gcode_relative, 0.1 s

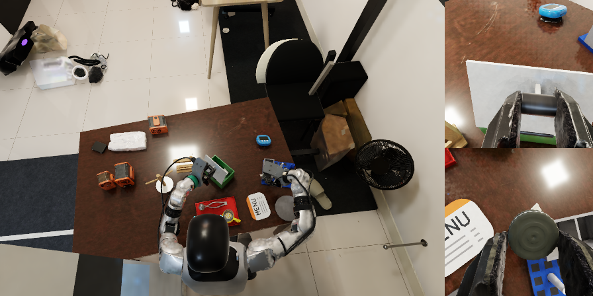R 329 -236 136, 31 54 -78, 90 -42 6, 38. L 372 18 152, 64 -65 -41, -71 -71 0, 28. Camera -32 -31 1135, 46 0 -89, -3 -100 -1

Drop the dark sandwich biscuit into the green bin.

T1 G91 G1 X6.9 Y13.8 Z1.0 A1.6 B-0.9 C0.7 S31.1
T2 G91 G1 X0.0 Y0.0 Z0.0 A0.0 B0.0 C0.0 S21.5
